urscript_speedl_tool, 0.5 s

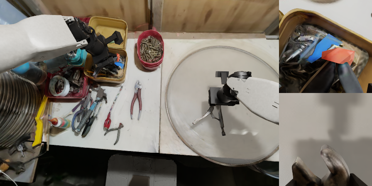R 285 709 170, 0 100 -1, 100 0 -6, 47. L -175 628 353, 26 96 9, 35 -1 -94, 76. Base. Camera 777, -6 96 29, 100 7 0

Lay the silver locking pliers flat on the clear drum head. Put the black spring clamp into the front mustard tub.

speedl(in_tool([0.048, 0.099, 0.008, -0.01, 0.00, -0.21]), a=5) # right
rq_move(249) # right
speedl(in_tool([0.010, -0.053, 0.024, -0.03, 0.02, 0.13]), a=5) # left
rq_move(155) # left
set_base([0.000, 0.000, 0.000])
